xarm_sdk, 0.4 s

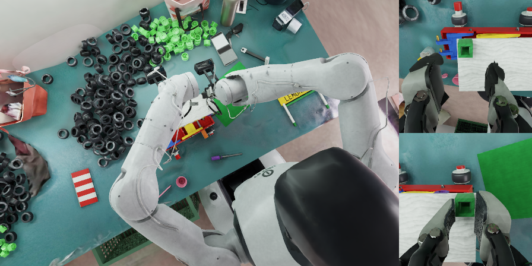R 469 1 206, 30 22 -93, -6 -97 -24, 21. L 479 168 297, 8 23 -97, -7 -97 -24, 43. Camera 296 130 1265, 4 -2 -100, -48 -88 0
right.set_servo_cartesian([468.9, 0.7, 206.4, -165.3, -16.2, -7.8])
right.set_gripper_position(149)
left.set_servo_cartesian([478.9, 168.0, 296.9, -166.1, -3.7, -4.8])
left.set_gripper_position(306)

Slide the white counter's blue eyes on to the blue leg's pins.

right.set_servo_cartesian([468.9, 0.4, 206.2, -165.3, -16.2, -7.7])
right.set_gripper_position(0)
left.set_servo_cartesian([477.4, 175.0, 270.3, -166.0, -3.5, -4.8])
left.set_gripper_position(298)
